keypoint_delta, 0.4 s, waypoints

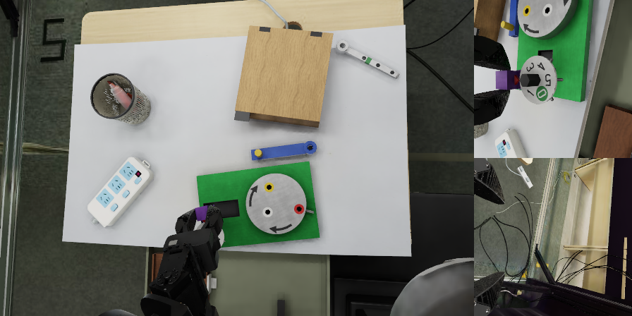R 560 670 323, -20 57 80, 97 0 24, 92. L -198 755 -26, -10 88 46, -98 -1 -19, 26. Camera 865, -17 98 10, 99 17 0

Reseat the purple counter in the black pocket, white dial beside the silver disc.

L515499507487500484451499496
